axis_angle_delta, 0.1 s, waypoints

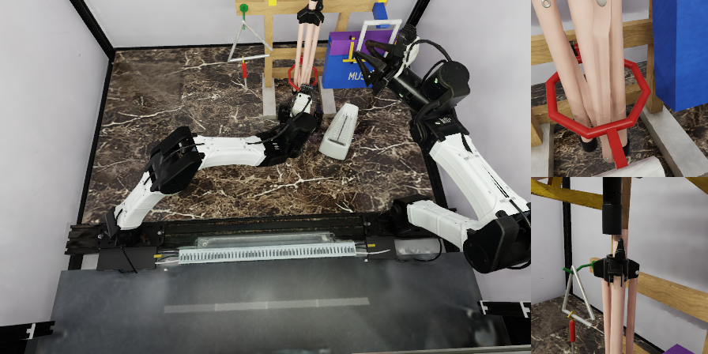R 314 -242 384, 72 68 15, 68 -73 4, 37. L 347 -134 154, 94 -29 -20, -30 -95 -4, 74. Camera -189 -3 878, 38 -1 -92, -4 -100 -1

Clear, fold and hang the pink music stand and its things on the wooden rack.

right position: 0.0 0.0 0.1; rotation: 0.34 -0.67 -0.66 0.2; gripper: 3.8
left position: -3.9 3.6 2.1; rotation: -0.47 -0.50 0.73 1.9; gripper: 7.4
